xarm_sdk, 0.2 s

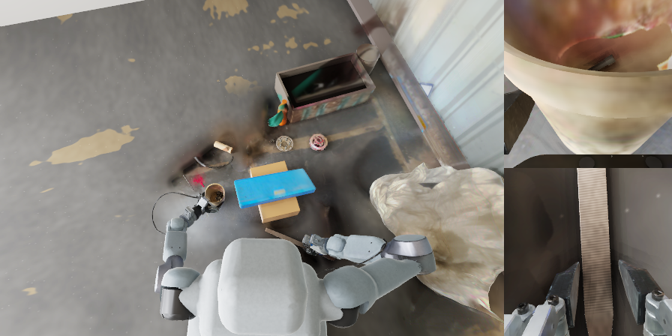R 233 -247 15, 13 32 -94, 93 -37 1, 36. L 490 237 37, 70 -58 -42, -64 -77 0, 101. Camera 21 14 1561, 39 2 -92, 3 -100 -1
right.set_servo_cartesian([232.9, -247.0, 15.0, 179.7, -20.2, 68.5])
right.set_gripper_position(300)
left.set_servo_cartesian([490.3, 236.8, 37.5, -179.9, -65.2, -39.5])
left.set_gripper_position(844)

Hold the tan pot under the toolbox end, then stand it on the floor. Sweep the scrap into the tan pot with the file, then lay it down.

right.set_servo_cartesian([230.9, -247.3, 20.3, 179.7, -20.0, 68.6])
right.set_gripper_position(356)
left.set_servo_cartesian([484.7, 240.9, 40.8, -179.8, -65.3, -39.4])
left.set_gripper_position(850)
